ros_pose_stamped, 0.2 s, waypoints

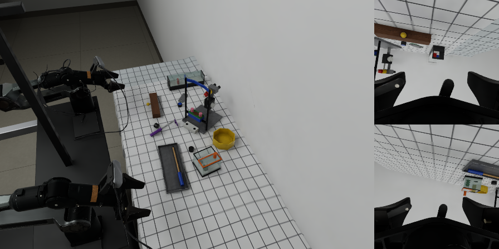R 179 -313 155, 90 -9 -44, -2 97 -22, 100. L 168 319 128, 91 14 -39, -18 98 -9, 100. Camera 199 -694 836, 20 67 -72, 96 -28 0
right_pose: {position: {x: 0.1791, y: -0.3128, z: 0.1552}, orientation: {x: -0.067, y: 0.844, z: -0.092, w: 0.523}}
right_gripper: {position: 0.0998}
left_pose: {position: {x: 0.1682, y: 0.3193, z: 0.1279}, orientation: {x: -0.102, y: 0.827, z: 0.013, w: 0.553}}
left_gripper: {position: 0.0998}

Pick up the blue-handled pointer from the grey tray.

right_pose: {position: {x: 0.1977, y: -0.3002, z: 0.1631}, orientation: {x: -0.189, y: 0.879, z: -0.101, w: 0.425}}
right_gripper: {position: 0.0588}
